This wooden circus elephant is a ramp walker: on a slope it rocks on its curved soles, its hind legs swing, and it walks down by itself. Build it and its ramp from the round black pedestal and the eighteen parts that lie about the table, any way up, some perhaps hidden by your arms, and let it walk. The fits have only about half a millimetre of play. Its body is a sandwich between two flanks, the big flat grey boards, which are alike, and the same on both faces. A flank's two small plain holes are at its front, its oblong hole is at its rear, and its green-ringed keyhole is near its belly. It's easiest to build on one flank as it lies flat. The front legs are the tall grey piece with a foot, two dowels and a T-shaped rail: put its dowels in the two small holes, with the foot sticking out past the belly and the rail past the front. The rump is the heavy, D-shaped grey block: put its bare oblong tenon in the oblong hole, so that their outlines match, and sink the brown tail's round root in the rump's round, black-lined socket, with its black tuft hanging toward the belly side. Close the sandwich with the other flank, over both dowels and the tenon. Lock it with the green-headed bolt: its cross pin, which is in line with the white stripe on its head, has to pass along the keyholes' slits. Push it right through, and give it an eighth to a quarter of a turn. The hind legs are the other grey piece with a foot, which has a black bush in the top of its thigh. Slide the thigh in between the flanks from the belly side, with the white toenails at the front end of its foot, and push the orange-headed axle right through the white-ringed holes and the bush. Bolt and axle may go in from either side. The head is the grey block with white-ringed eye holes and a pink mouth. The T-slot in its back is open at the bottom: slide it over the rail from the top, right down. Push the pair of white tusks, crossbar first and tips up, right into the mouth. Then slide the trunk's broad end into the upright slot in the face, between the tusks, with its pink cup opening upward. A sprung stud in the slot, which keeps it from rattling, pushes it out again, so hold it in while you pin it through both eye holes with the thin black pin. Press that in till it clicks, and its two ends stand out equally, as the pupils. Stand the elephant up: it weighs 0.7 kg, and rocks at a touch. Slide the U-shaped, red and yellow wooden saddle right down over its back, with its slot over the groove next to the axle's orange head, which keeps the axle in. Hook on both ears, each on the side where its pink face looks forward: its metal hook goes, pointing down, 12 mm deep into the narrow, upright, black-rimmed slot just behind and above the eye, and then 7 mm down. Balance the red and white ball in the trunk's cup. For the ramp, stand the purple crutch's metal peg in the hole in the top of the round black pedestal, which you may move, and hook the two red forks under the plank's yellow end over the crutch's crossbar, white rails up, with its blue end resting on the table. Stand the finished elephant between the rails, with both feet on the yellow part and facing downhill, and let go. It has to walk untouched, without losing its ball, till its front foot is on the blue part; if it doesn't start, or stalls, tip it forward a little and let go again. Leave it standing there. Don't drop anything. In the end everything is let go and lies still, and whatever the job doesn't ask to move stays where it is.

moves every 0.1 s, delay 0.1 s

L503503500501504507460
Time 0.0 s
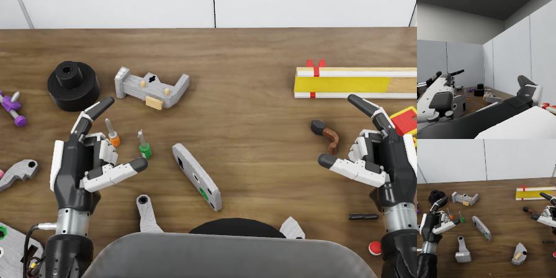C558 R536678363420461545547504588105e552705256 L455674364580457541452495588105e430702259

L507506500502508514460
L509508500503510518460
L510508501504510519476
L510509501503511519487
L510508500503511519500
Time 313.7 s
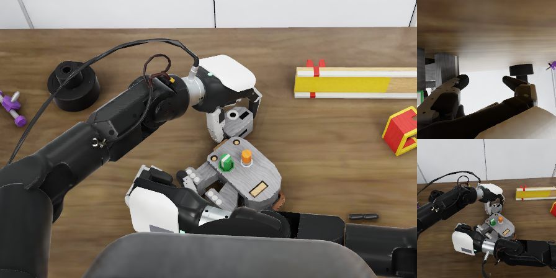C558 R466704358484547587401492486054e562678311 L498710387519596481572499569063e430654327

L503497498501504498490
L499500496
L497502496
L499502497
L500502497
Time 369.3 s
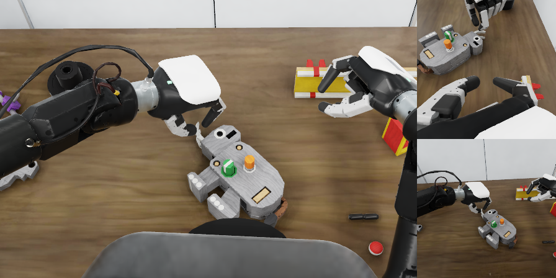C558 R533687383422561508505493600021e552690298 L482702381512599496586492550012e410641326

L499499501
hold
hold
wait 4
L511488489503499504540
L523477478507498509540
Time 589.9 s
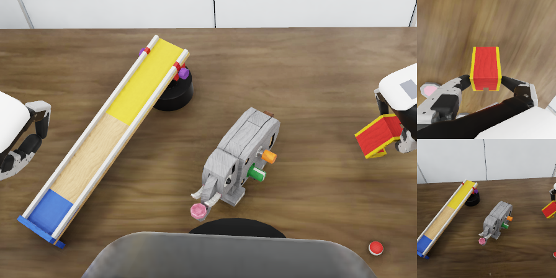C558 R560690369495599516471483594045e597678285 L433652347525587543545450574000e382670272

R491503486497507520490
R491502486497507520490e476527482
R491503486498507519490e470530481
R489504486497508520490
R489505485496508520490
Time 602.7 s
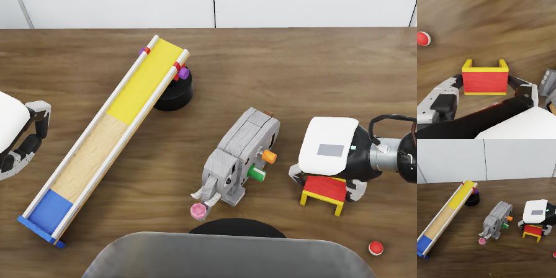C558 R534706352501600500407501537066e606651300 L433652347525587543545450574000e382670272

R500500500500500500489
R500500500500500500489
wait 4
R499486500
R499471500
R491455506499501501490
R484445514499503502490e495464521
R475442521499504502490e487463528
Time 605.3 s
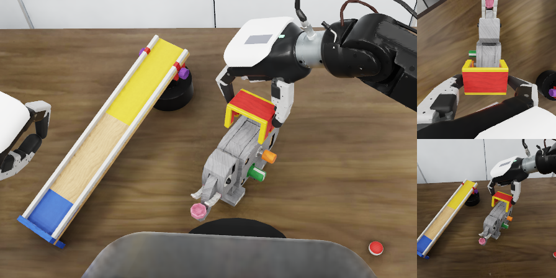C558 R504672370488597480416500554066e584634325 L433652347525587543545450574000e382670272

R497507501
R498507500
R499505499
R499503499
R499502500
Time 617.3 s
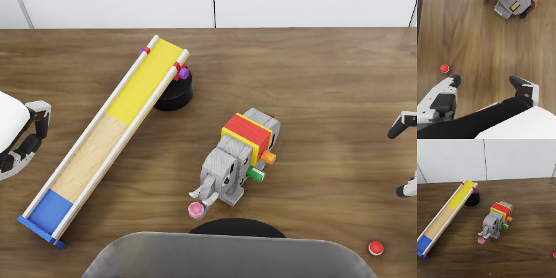C558 R562686351453587513504488599079e590689271 L433651347525587543545450574000e382670272

R528513491499514505500
R532513492500515506500e480516478
R528512493500514506500e478515483
R528515492499514506500
R531518491499515506500
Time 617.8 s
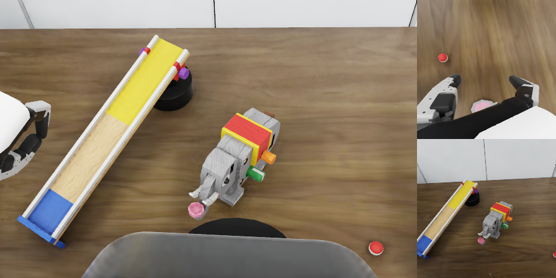C558 R573692347449583523525489596079e583695262 L433651347525587543545450574000e382670272

R530517492499514505500e480511487
R529518492499514505500e475512490
R526518493499513506500
R525517493499512505500
R520513494499509503500
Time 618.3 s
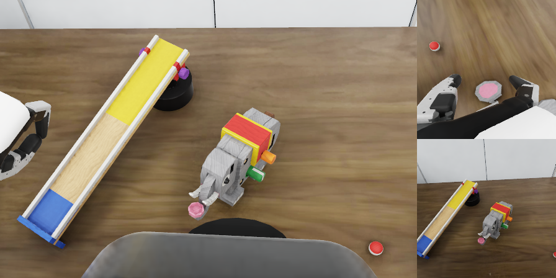C558 R586699344448579533545493589079e575700258 L433651347525587543545450574000e382670272

R513514497500507502500e479507502
R508515499500505502500e474508505
R504514500500505503500
R504509502500504502500
R504508501500503501500
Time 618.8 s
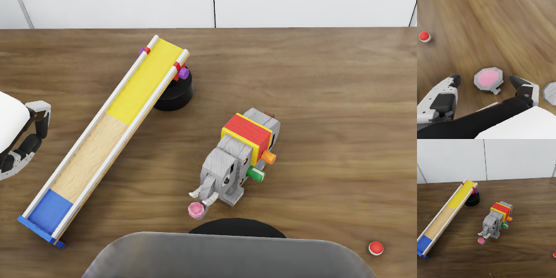C558 R589705343449578536552495585079e568702257 L433651347525587543545450574000e382670272

R504508501500503501500e487503504
R504508500500503501500e485503505
R504508501501503502500
R503506501
R503503501
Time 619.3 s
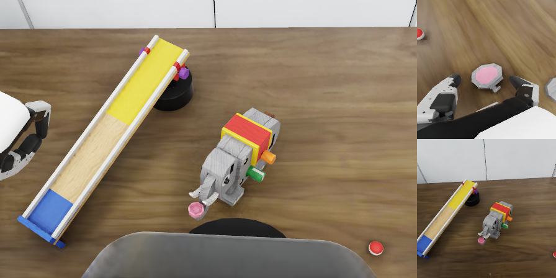C558 R590708343449577538554495584079e564703258 L433651347525587543545450574000e382670272

hold
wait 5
R498504502
R495508504
R493509504
R494508503
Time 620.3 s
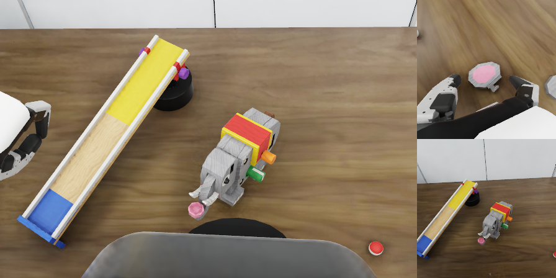C558 R590711344449577539556495583079e562703259 L433651347525587543545450574000e382670272

R494507503e488502505
R495507503e487502505
R494506504
R497504502500500500483
R498505501500500500483
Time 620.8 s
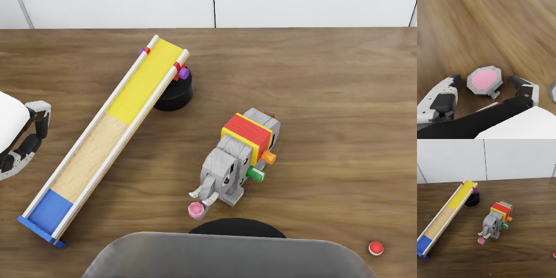C558 R588712346449577540556494583073e558704260 L433651347525587543545450574000e382670272

R499505499499500500483
R499506499498500500492
R499505499498500500484
R499504499499500500488
R499504499499500500490
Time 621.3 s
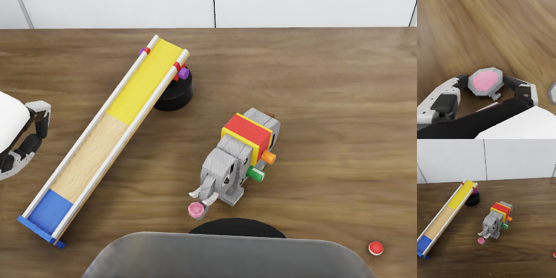C558 R588712346450577540556493583056e558704260 L433651347525587543545450574000e382670272

R499505498499500500490
R499504498499500500490
R499504498
R499504499
R499504499
R499504498
R499504498
R499504498
R499504498
R499504498
R499504498
R499504499
R499504499
R499504498
R499504498
R498491499498499501490
R496477500
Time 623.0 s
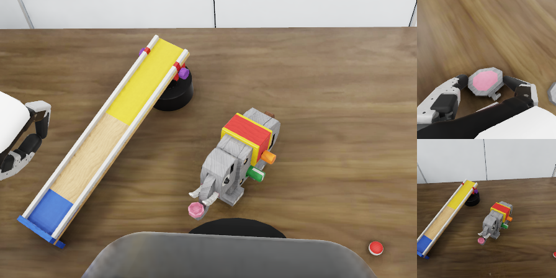C558 R588712346449577539556495583055e558703261 L433651347525587543545450574000e382670272

R484477510500491500490
R475481521503485499490
R478489518502487499490
R478494517501487499490
R473496519502484499490
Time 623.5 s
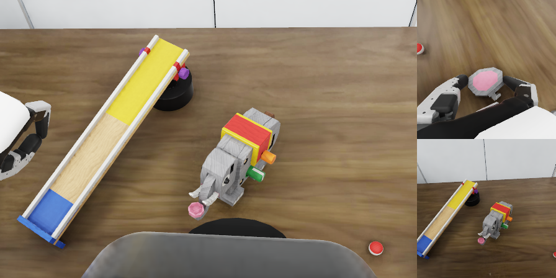C558 R580707351444577531543496590055e562702266 L433651347525587543545450574000e382670272

R478496516501487500490e517495507
R477496517501486500490e521493509
R476496519501484499490
R481497515501488499490
R478495518502487499490
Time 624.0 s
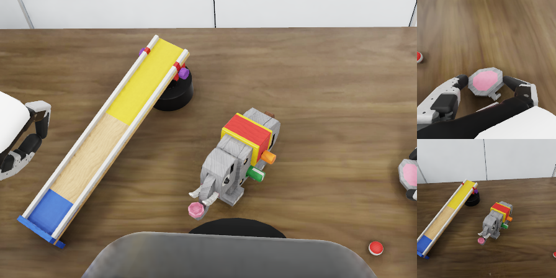C558 R568707359438577515519495598055e569699271 L433651347525587543545450574000e382670272

R473495521502484500490e519488520
R478495517501487500490e520489515
R480496517501488498490
R478496517501487499490
R478495516501487500490
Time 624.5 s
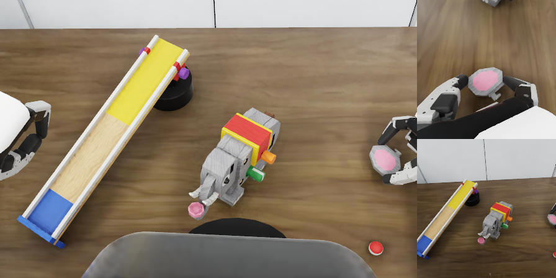C558 R558707366436577502497495600055e574695279 L433651347525587543545450574000e382670272

R482499514502490500490e511489516
R488505511501492500490e511490511
R492509508500494499490
R493507507500495499490
R493502506501496500490
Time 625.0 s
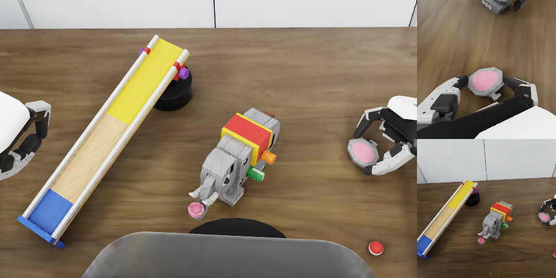C558 R552711371436577494484495599055e577692285 L433651347525587543545450574000e382670272

R496502504
R498503502e508497499
R499504501e510497497
R500506500
R501506499
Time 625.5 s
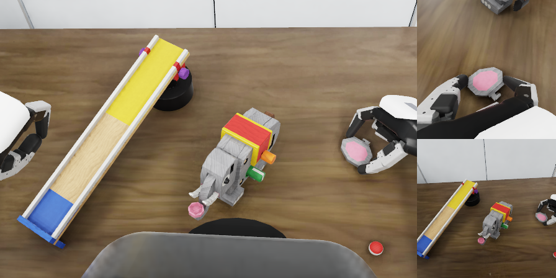C558 R551712373436577493482493598055e578690286 L433651347525587543545450574000e382670272

R500504499
R500503498
R501503498
R501503498
R501503498
R501503498
R500503498
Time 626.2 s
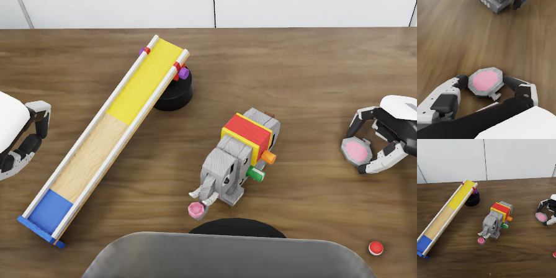C558 R551712373436576494482493598055e578690286 L433651347525587543545450574000e382670272

R500503498
R500502499
R500502499
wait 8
R500502499500500500528
R500502499500500500528
R501502499499500500514
R500503498499500499505
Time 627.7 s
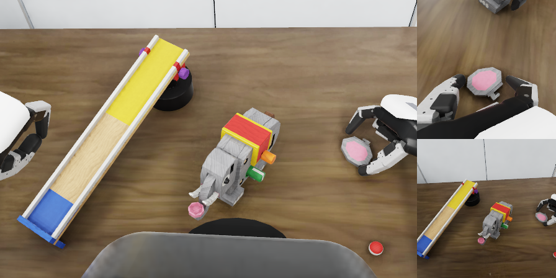C558 R551712373435576495483491598066e578690285 L433651347525587543545450574000e382670272

R500503498
R500502498
R501502498
R509491499
R518481501
R516481504
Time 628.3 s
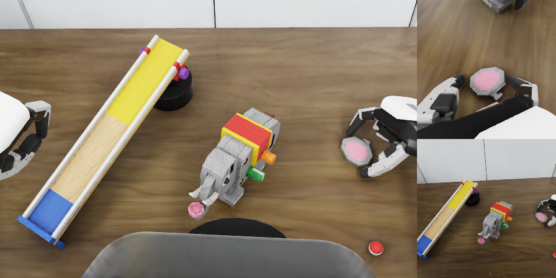C558 R553712371437577491481496598067e579690285 L433651347525587543545450574000e382670272

R509483508503501501500
R501484509504501502500
R499485509504500502500
R499485509504500502500
R498485509504501502500
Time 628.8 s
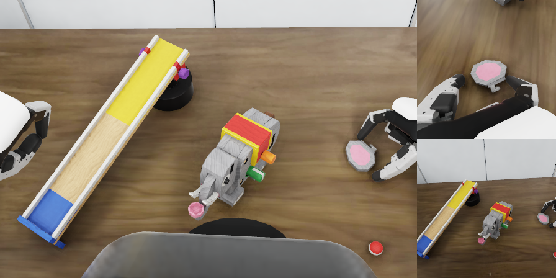C558 R556711371437577490482497598067e582689285 L433651347525587543545450574000e382670272

R499488507504501501500
R500493504
R500497502
hold
hold
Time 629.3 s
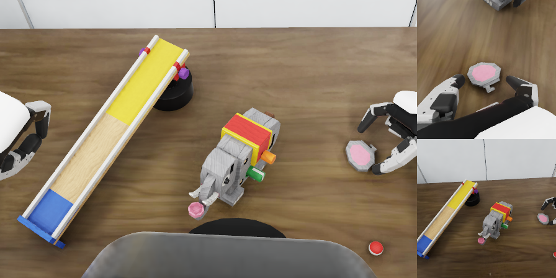C558 R556709372437577493482494598067e582688286 L433651347525587543545450574000e382670272

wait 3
R497499499501501492509
R494499499502502484509
R489498497503501480507
R485499495503500480500
R486499495503500480500
R486499495502500480500
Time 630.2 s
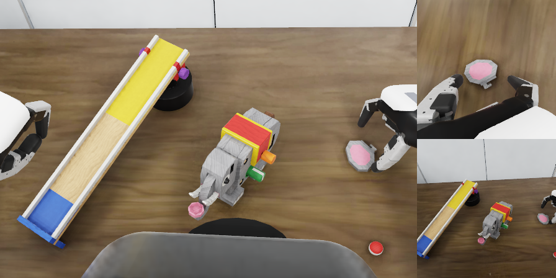C558 R555707373461592500486495599073e580689286 L433651347525587543545450574000e382670272

R485499495502500481500
R485498496503500481500
R485498496503500480500
R485499496502501480500
R483499497502501481500
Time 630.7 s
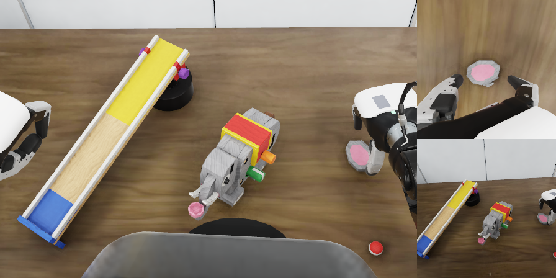C558 R553707372501600504489496599073e574690289 L433651347525587543545450574000e382670272

R483499497502500481500
R484499497502500481500e469508504
R484500497502500481500e464510501
R482502495501500482500
R485504494500501481500
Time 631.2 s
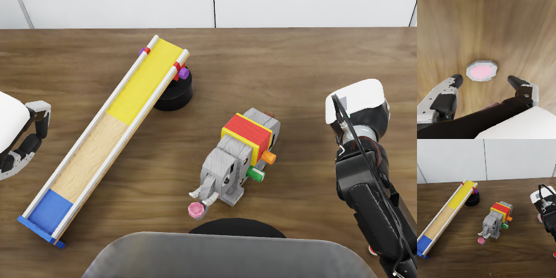C558 R549704372532594508491494599073e563692292 L433651347525587543545450574000e382670272

R487504495500501480500e467507496
R486503497501501479500e464508493
R488508496500500487500
R494513496499499492500
R502512497499500493500e486507487
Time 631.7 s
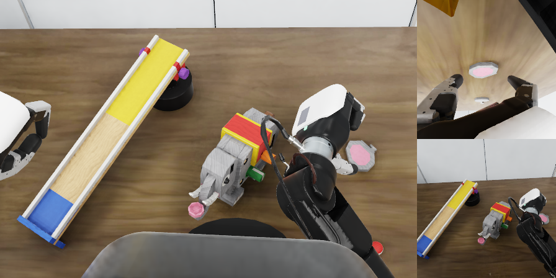C558 R544705371559580509491495599073e550695291 L433651347525587543545450574000e382670272

R504511498499501493500e482508486
R500513497498501496500
R501510497
R501505498
R501502499
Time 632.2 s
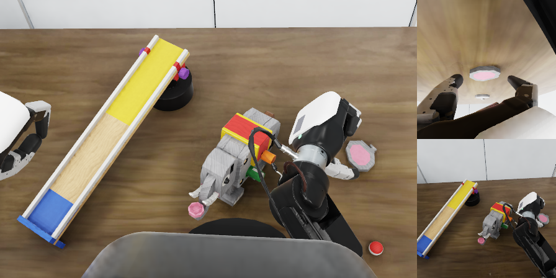C558 R545708371565576508492496600073e547697287 L433651347525587543545450574000e382670272

R501501499
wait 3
R504505500
R507508500
R508509500e494504490
R508509500e491504490
R504508499
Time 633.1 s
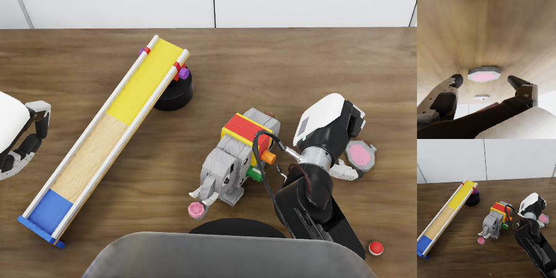C558 R548709371565575509492495600073e547698286 L433651347525587543545450574000e382670272

R503507499
R504505500
R505506501
R504505500500500500485
R503504500500501500485e495501496
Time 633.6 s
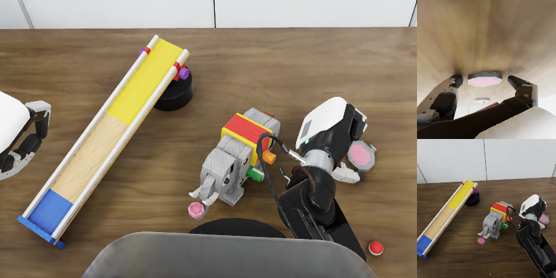C558 R548712371565576509492495600073e545698284 L433651347525587543545450574000e382670272

R503504499499501500485e494501496
R502505498499501500491
R500504499499500500483
R500504499499500500487
R500503499499500500490
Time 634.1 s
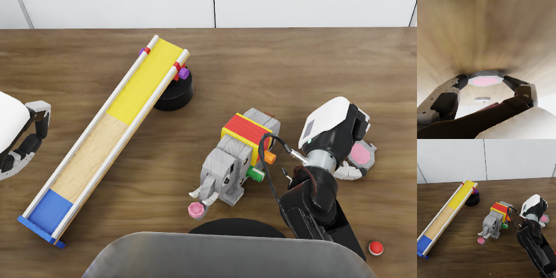C558 R550712371565575509493495600056e544699284 L433651347525587543545450574000e382670272

R500503499499500500490
R500503499499500500490
R500502499
R500502499
R500503499
R500503499
R500502499
R500502499
R500502499
R500503499
R500502499
R500502499
R500502499
R500502499
R500502499
R499487500499499501490
R498472501
R488460508501493506490
R479452516504488512490
R475455518504486514490
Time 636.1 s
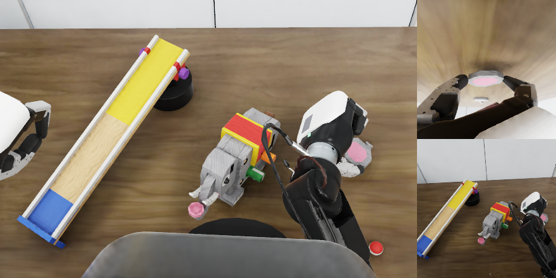C558 R544705372557582511483499598056e545697288 L433651347525587543545450574000e382670272

R478462516504487513490
R477469513504487513490e519488521
R477471511504487514490e525487521
R479470509504487512490
R476468507504487513490
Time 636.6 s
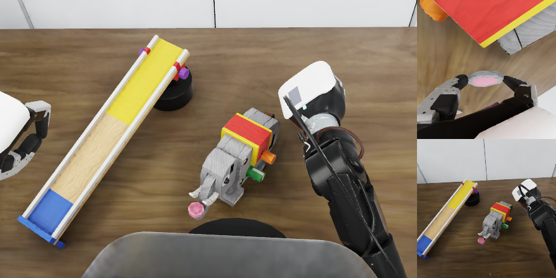C558 R531695377529593522461490592056e551692296 L433651347525587543545450574000e382670272

R475467504504488514490
R475466503504488515490e521486517
R476466501504488515490e526485517
R480465501504489513490
R478463498504488515490
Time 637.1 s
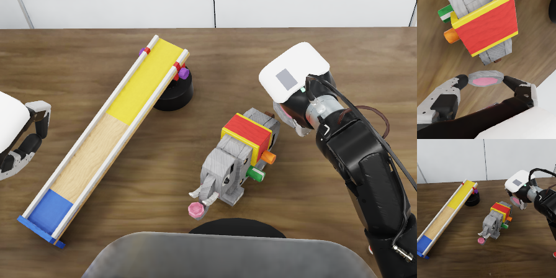C558 R517684377498596526446477581056e558688301 L433651347525587543545450574000e382670272

R477462496504488516490e515488512
R481460495504490517490e518487511
R484460494504491515490
R483459491504490516490
R483457489503490517490
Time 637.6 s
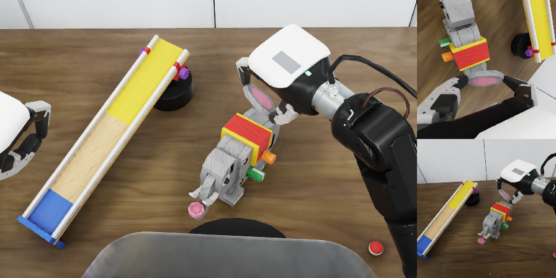C558 R505668373464590524441458569056e562684305 L433651347525587543545450574000e382670272

R487456489503491518490e506491508
R488455488503491518490e506492508
R492455488502491517490
R493455487502491517490
R496453487502492518490
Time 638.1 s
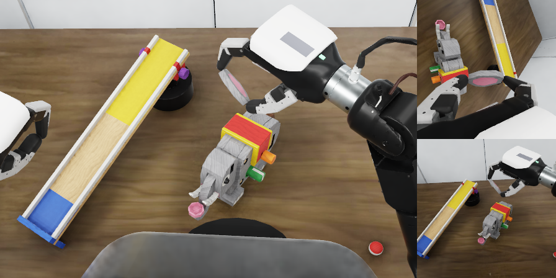C558 R499650366434574515446440558056e563682307 L433651347525587543545450574000e382670272

R498453486501492519490
R500453486500493519490
R502453486500493519490
R505453486500493519490
R507454486499494519490
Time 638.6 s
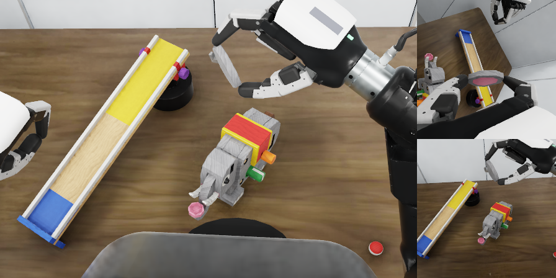C558 R498629359413548502460425553056e559681309 L433651347525587543545450574000e382670272

R510455487498494519490
R512455487498493519490
R515456488498494519490
R516457489497495519490
R518459490497495519490
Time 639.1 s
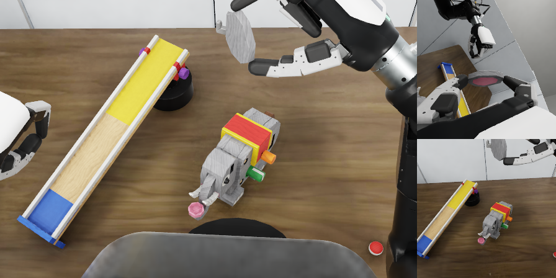C558 R503612353403520489477419554056e554680311 L433651347525587543545450574000e382670272

R519460491496494519490
R522462492495494519490
R523464493495495519490e492495505
R524466495495496519490e493495505
R525469497494496518490
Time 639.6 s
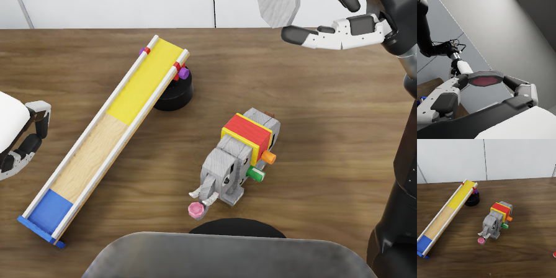C558 R514593349404482478500422562056e549678313 L433651347525587543545450574000e382670272

R525472498493495517490
R526473498493495517490
R520480499495497513490e514499501
R512488500497499508490
R506495500498499503490
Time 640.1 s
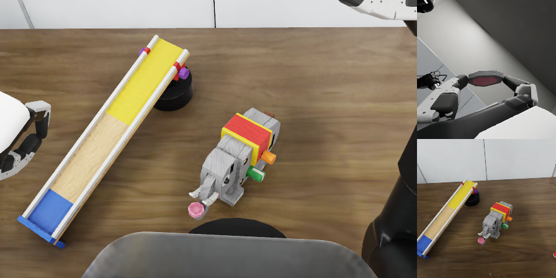C558 R525582350414455474515431571056e549677314 L433651347525587543545450574000e382670272

R504495499498499503490e516501498
R504495499498500503490e518500498
R504496499498500502490
R503496497499499502490
R502496497
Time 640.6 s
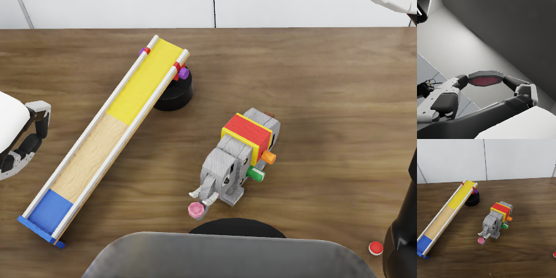C558 R528581350419448474517435574056e555678313 L433651347525587543545450574000e382670272

R500497497e511499499
R498498497e510499499
R497499497
R497499497
R498498497
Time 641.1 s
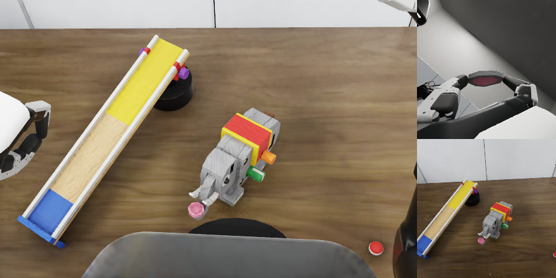C558 R529580350419447474517436575056e557677313 L433651347525587543545450574000e382670272

R499498497
R499498498
hold
hold
R510495503496498507490
R521491506491495514490
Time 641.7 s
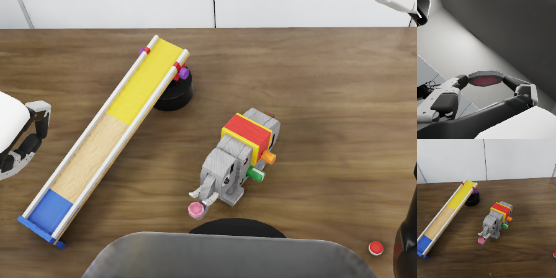C558 R529580350421445474518437575056e558677312 L433651347525587543545450574000e382670272

R525492510488494516490e514501496
R525496513487495515490
R522502515487495514490
R522503514486495514490e509503495
R520507516485494514490e509503495
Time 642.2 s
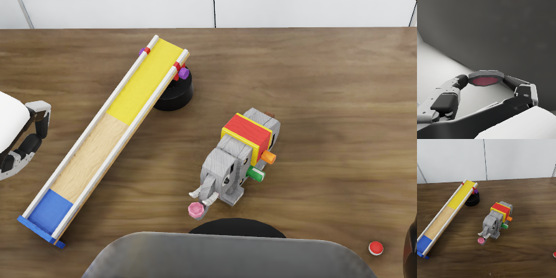C558 R542576355444420480524461589056e561678312 L433651347525587543545450574000e382670272

R519509516486495512490
R516512516486494512490
R515513516485494513490
R514517516484494513490e506505494
R511519516484494512490e511505493
